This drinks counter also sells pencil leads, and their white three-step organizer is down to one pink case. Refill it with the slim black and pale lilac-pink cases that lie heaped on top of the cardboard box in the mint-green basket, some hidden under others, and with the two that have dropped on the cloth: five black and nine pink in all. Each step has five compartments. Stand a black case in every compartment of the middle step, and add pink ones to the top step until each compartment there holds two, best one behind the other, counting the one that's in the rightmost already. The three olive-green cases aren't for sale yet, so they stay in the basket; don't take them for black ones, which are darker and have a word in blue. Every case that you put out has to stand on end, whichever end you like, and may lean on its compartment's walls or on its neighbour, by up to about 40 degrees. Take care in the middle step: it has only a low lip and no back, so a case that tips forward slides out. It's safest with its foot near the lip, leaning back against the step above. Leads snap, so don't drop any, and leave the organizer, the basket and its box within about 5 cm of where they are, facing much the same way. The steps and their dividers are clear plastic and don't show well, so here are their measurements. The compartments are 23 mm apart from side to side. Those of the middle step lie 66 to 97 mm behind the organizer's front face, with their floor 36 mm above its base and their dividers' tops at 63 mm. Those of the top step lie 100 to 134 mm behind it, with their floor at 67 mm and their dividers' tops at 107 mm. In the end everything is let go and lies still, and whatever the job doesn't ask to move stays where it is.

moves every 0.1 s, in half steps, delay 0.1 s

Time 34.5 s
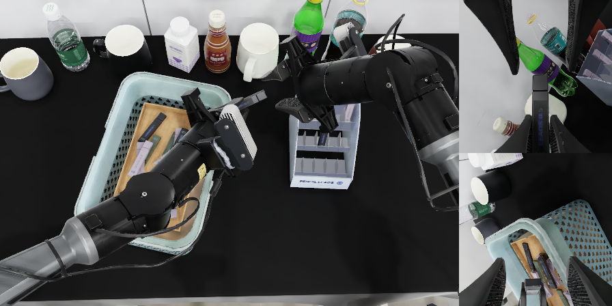C566 R520647342445575538547565440044 L509649337553531579545569443012

R477498489
R488496491
R494494494
R500494496
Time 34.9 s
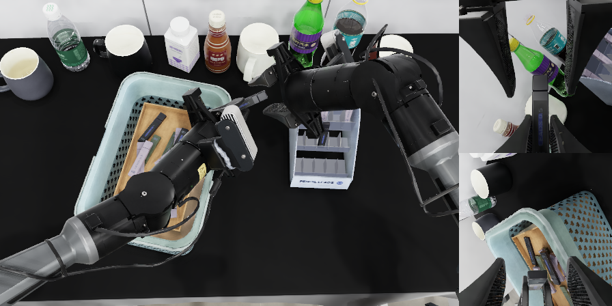C566 R517647340444574538546565440044 L510649337553531579544570443012

R500492496
R500492496
R500492496
R500492496
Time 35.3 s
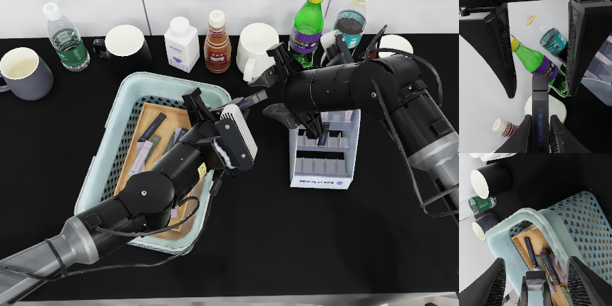C566 R517647340444574538546566440044 L510649337553531579544569443012

R500494496
hold
hold
hold
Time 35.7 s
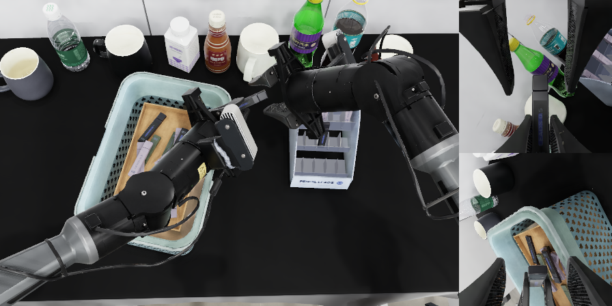C566 R517647340444573538546566441044 L510649337553531579544569443012

hold
R500500500500500498465
R500500500500500498465
R500500500500500500479
hold
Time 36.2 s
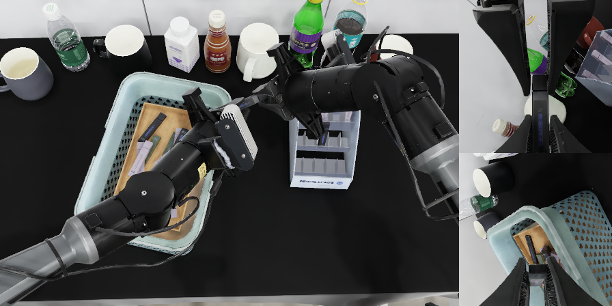C566 R517647340444573539546566441013 L510649337553531579544569443012

hold
hold
R500502500498500500505 L498500500500500498524
L498500500500500498524
R510498501502498494500 L492500496494496498515
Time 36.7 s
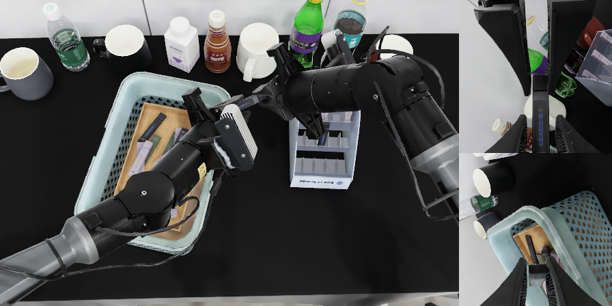C566 R517647340444573539546566441013 L510649337553531579545569443028

R518494503507494488500 L487502489490492497500
R544496506517486475500 L463506474474480495500
R568500510526478463500 L442504463462468490500
R591524515535472450500 L416510452447458485500
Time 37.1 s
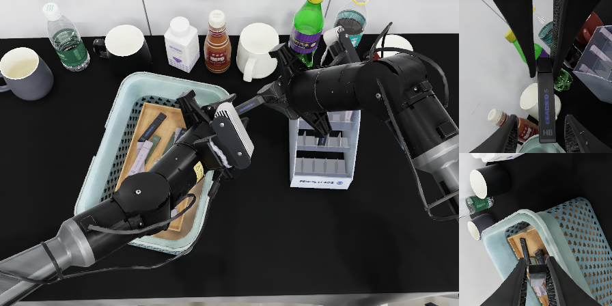C566 R520646340448576539554565447013 L506650336549537579550563440036

R605548516539466440500 L403518443439452485500
R601582519541464434500 L401528443433450484500
R593600525544462432500 L403538443431450484500
R568606532545462434500 L416548452431450482500
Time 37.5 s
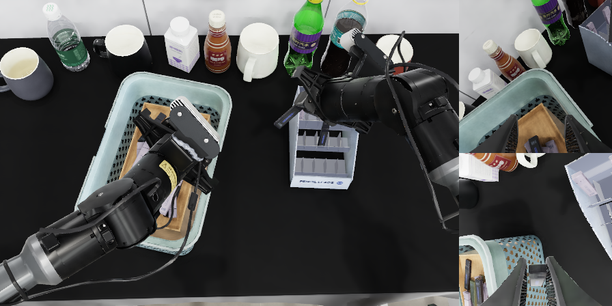C566 R536656342465581546581552471013 L491653328531559574572537441036

R550606535545462436500 L426554462433450482500
R522586535541466444500 L447554475441456485500
R498566532537470452500 L467552484449460487500
R487544527526480469500 L484544491462472492500
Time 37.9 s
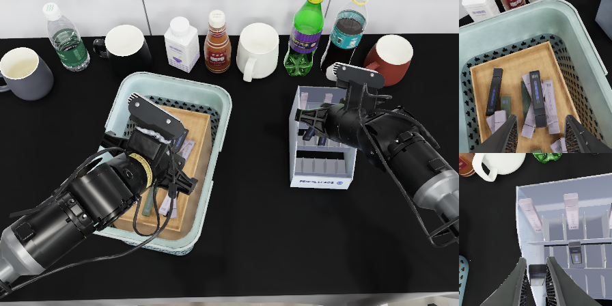C566 R544673346482579559597523498013 L480660323520580557589510455036

R485538523513490485500 L494538496472480495500
R489524513504496496500 L498522496484488497500
R494514508 L498514498490494499500
R496508504 L498508498
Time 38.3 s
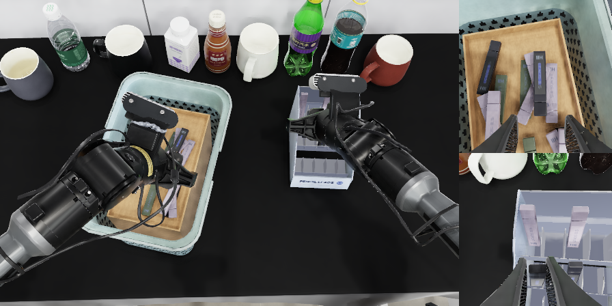C566 R543678349486576564599514505013 L479665322517586547593501464036

R496508502 L498506498
R496508502 L498506498
R496508502 L498506498
R498508502 L500506498
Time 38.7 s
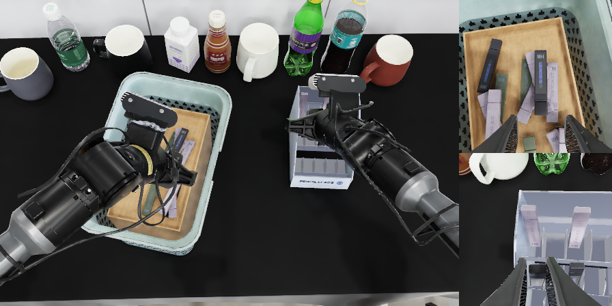C566 R543678349486575564599514506013 L478665322517587546593501464036

R498504502
hold
hold
hold
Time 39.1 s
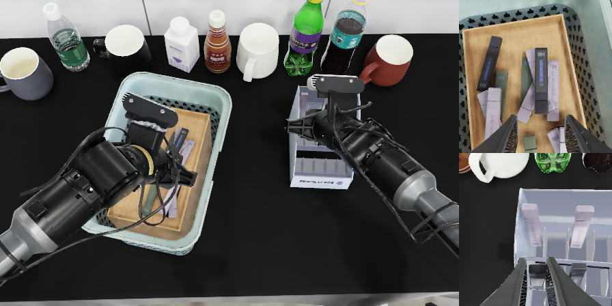C566 R543679349486576564599514506013 L478665322516588546593501465036

hold
R498502500 L502502506500500500491
R496506500 L503506512500500500491
R494510500 L512510531498500502495
R494512498500498500500 L518512545
R494514498 L518520543496500502500
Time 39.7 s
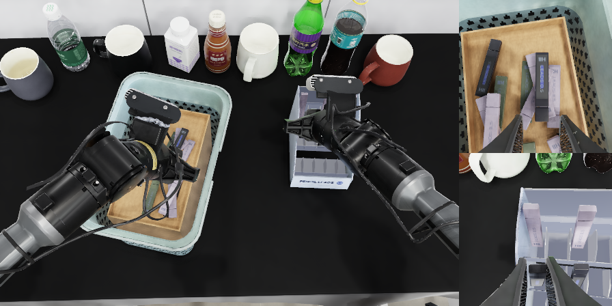C566 R542679349485576564599514506013 L479667325515588545594501466027

R494512498498498502500 L514530533
R496524498 L509530518
R498536498 L507526512
R500544498 L504520506
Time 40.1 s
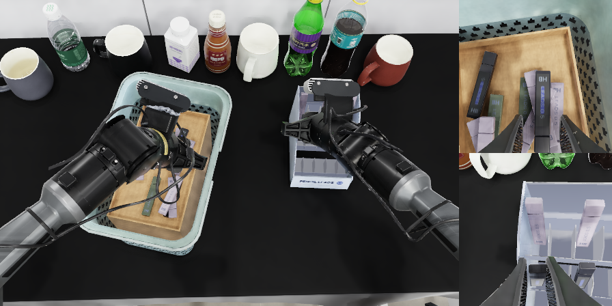C566 R541681349484576563599515507013 L481671329513590542594502466027

R502544498 L502520502
R502528500 L502516502
R502512500 L502510502
L502506502
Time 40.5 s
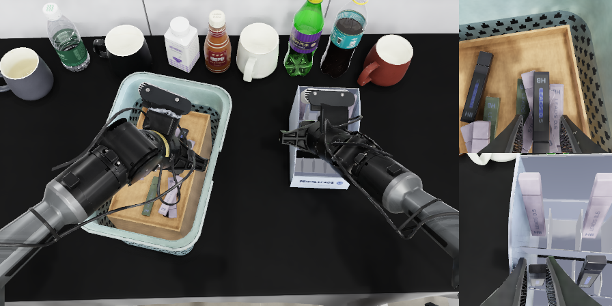C566 R541688348484576563599515507012 L481673329514589543594501466027

L500506502
L500506502
L500506502
L500504500
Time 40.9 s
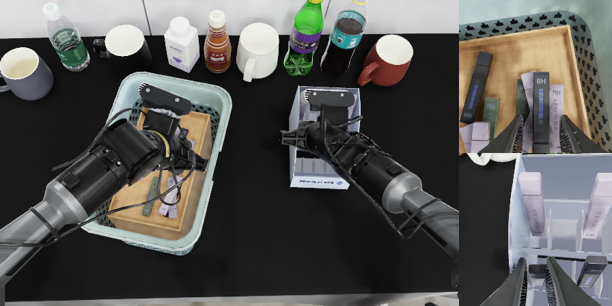C566 R541688348484576563599515507012 L482673330514589543594501466027

hold
hold
hold
hold
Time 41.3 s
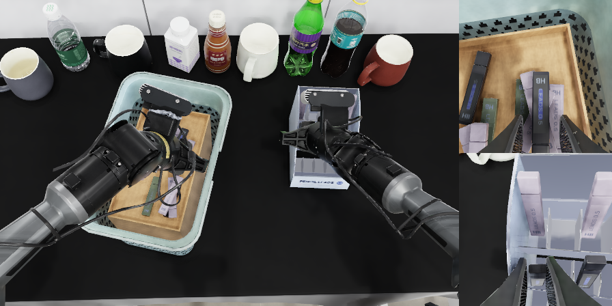C566 R541689348484576563599515507012 L482674330515589543594501465027

hold
R500500500500500500514 L500496500
R500498500500500500506 L500496500
L500496500500500500481
L500496500500500500481
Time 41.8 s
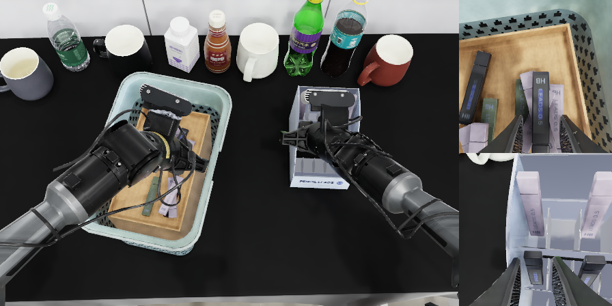C566 R541689348484576563599515507022 L482674330515589543594501465027

R502490502 L500496500500500500491
R502480504 L500496500
R502464502496504506500 L500484500
R504452498491508514500 L500472500502502500500
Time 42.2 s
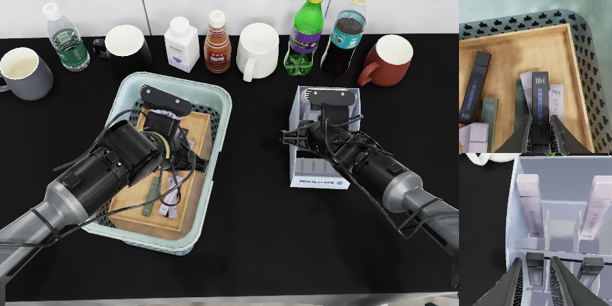C566 R541688349484576563599514507019 L482674330515589543594501465012

R498430492483516527500 L506458502518514507505
R491414485474522539500 L510448503533526514500
R475392479470526546500 L532436510551538519500
R467382474467526550500 L551430515563546521500
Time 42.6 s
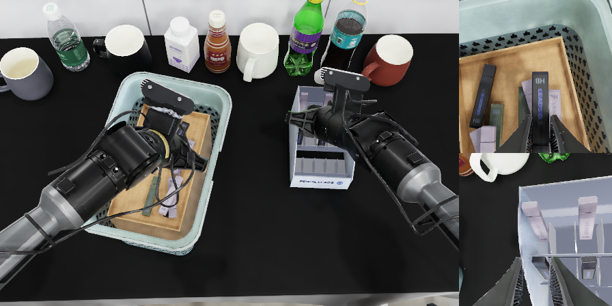C566 R541677349478579557595530495019 L483668330515585550591508459012

R457376474467526550526 L573434520567550524500
R453376474465528552526 L585436522569552524500
R447384471463528552515 L591442523569550522500
R443400473461528552500 L593452523567550522500
